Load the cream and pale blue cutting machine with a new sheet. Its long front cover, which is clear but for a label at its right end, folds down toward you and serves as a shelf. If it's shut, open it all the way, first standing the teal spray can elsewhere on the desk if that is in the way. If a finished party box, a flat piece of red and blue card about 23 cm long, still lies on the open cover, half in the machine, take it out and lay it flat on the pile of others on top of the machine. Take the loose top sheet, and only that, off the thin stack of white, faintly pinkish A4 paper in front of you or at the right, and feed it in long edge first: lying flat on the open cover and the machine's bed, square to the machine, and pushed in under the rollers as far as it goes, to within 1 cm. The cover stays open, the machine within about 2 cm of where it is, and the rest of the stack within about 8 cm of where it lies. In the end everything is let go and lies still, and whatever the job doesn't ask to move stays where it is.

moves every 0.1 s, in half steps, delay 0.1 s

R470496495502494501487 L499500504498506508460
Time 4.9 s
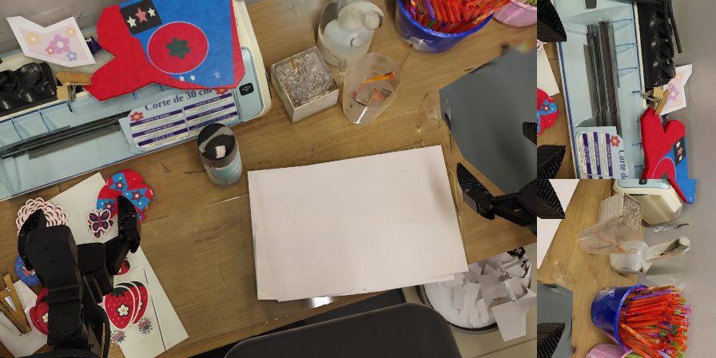C580 R576753303457557570585500552105e616679182 L432757284486559580599501517106e457706154

R440494490501488502487 L498500508493514515460
R424490490501486504489 L499500510492516519460e434498510
R425490492503486503495 L498498512492516519460e431496513
R423490492503486503500 L500498513493518517469
R426490490503486503500 L498496514495518517479
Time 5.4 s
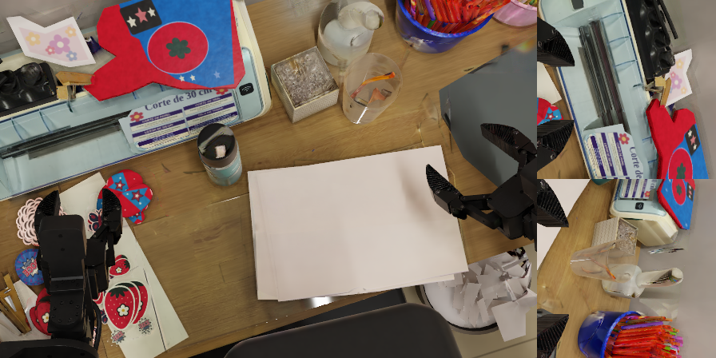C580 R562752301450555567580500560092e617680184 L432757286487562577599515505056e447705155

R424488490503486503500 L498498512492518519490
R424490490501486502500 L501500511492518519500
R424490490501486502500 L500496513493516517500
R425488492503486503500 L501498511493516517500
R424488490503484505500 L500498513494518519500
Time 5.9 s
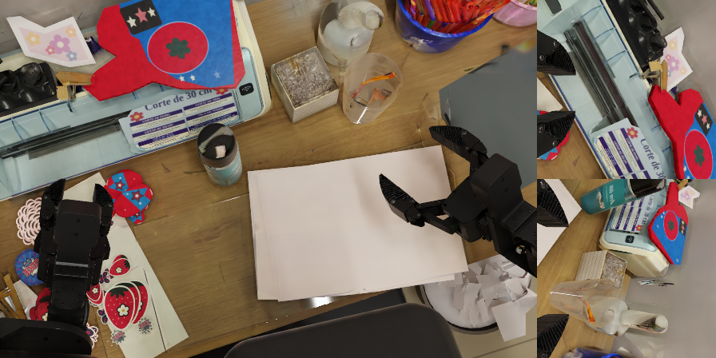C580 R544750298441553561572501569092e618684188 L431758288488565575595530489041e435704160

R426490490503486505500 L500498513493518517500
R424490490503486503500 L499500510493516517500
R422490489503486503500 L497498511492516519500
R426488490503486503500 L499502510492516519500
R426488490503486503500 L498500512492516519500
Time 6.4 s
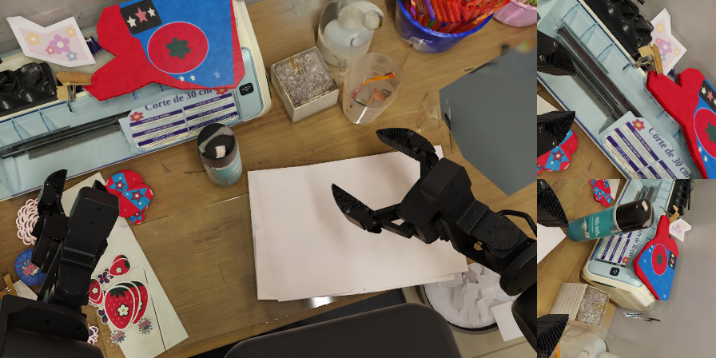C580 R526748296433550555564501577092e617690195 L430757290488568572586543474041e424701167

R423486492503484503500 L499502510492518519500
R423486492503484503500 L498500512493518517500
R425492494503486503500 L497502511493516517500
R422500495501488502500 L497500511492516519500
R427504499501490502500 L497500510492516519500
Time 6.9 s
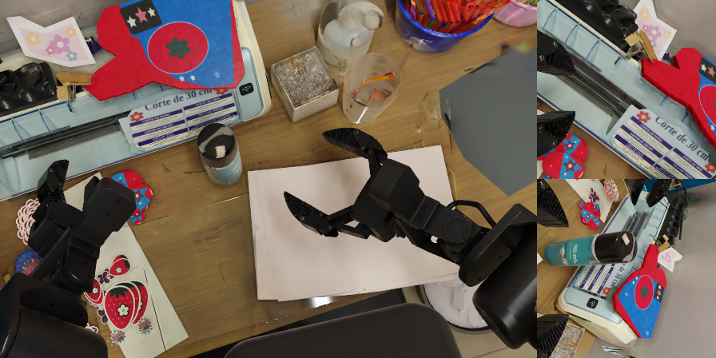C580 R508747294426548547554500584092e613698203 L430758293488571569574553459041e415698175

R435512508501494502500 L499500510493516517500
R448522512 L500500508493514515500
R459522513 L498500508496510513500
R466518511 L498500506497508510500
R472514510 L499502504496508507500
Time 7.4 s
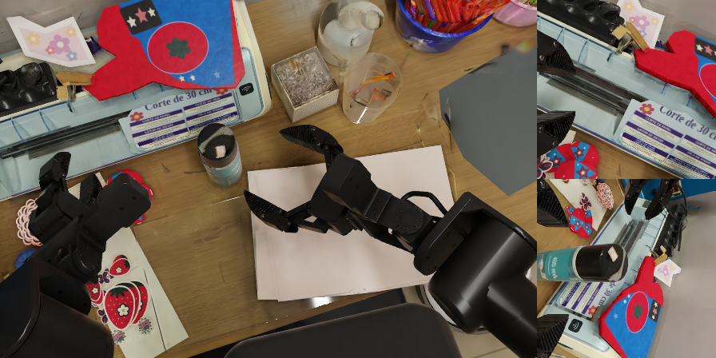C580 R494750295424547545551500586092e605705209 L430758295486573567561559448041e409694182

R481510507 L497500503496506505500
R493504504 L496500507494512513500
L494502513491520522500
L493500515490522526500
L493500515490522526500
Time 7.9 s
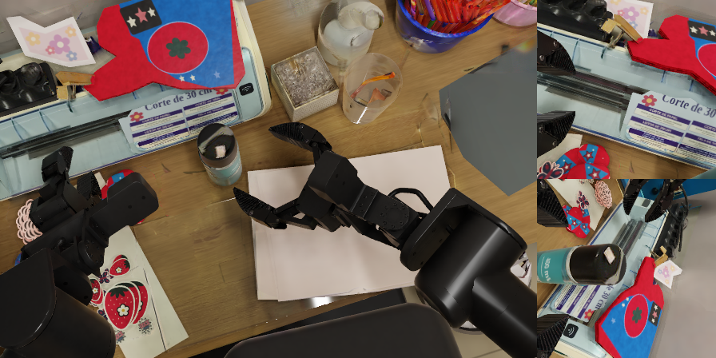C580 R491752296424547545551500586092e603707211 L429758297485575564547563438041e405691188

L497500510493516517500
L495502509493516517500
L495502511491520522500
L497500511493514517500
L498500506498506508500
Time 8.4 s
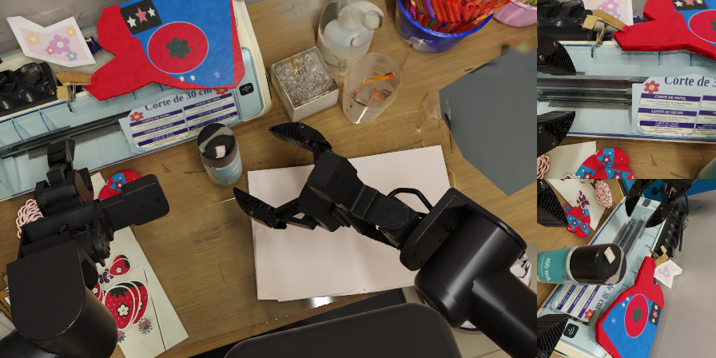C580 R491752296424547545551500586092e602707211 L428758299481577561525564427041e401687197

hold
hold
hold
hold
R481510507501500502500
R464520514503500505500
